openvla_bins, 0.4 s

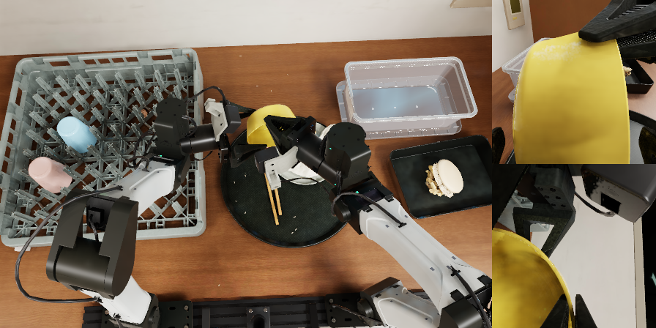R 49 -86 709, -69 -57 44, -10 -53 -84, 6. L 22 -75 763, 97 -18 17, 23 90 -38, 85. Camera 881, -1 -37 -93

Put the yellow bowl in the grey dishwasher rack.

128 128 128 129 128 128 0 128 128 128 129 128 128 57
